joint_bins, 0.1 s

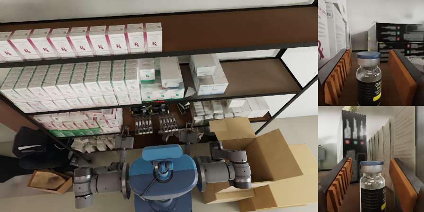R joints -68 93 -38 -82 98 137, 457 -263 42, 90 -20 39, -20 -98 -2, 34. L joints 65 64 -60 91 76 -149, 459 253 45, 96 -15 25, -15 -99 -1, 33. Camera -175 25 1278, 56 -4 -83, -9 -100 -1

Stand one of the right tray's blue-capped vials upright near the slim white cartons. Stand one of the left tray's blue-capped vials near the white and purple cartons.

128 128 128 128 128 128 124 128 129 129 129 129 127 125
